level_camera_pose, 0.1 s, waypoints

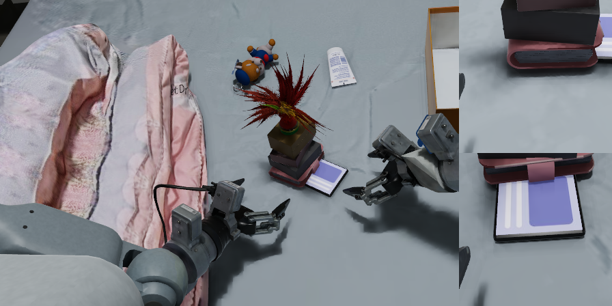R 53 798 573, -63 60 49, 61 0 79, 91. L -117 793 561, 53 38 75, 82 0 -58, 101. Camera 850, -18 76 63, 97 23 0
R513699393437560549561500579091 L471698390553538575582500442101

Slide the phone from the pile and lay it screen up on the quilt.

R513699393437560550562500579090 L472700390553537576582501442101
